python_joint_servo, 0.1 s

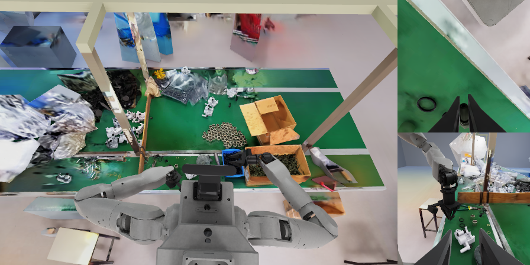R joints -2 -59 25 109 -53 8 64, 408 -159 264, -5 100 0, 100 5 0, 32. L joints 27 61 -69 -123 -39 20 74, 320 185 39, 0 -2 -100, -75 66 -1, 10. Camera -108 38 1422, 51 0 -86, 3 -100 2
right.servo_j([-0.032, -1.037, 0.429, 1.903, -0.921, 0.148, 1.123])
right.gripper.move(0.032)
left.servo_j([0.464, 1.059, -1.203, -2.149, -0.673, 0.352, 1.298])
left.gripper.move(0.010)

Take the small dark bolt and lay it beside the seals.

left.servo_j([0.457, 1.053, -1.215, -2.134, -0.695, 0.346, 1.288])
left.gripper.move(0.000)
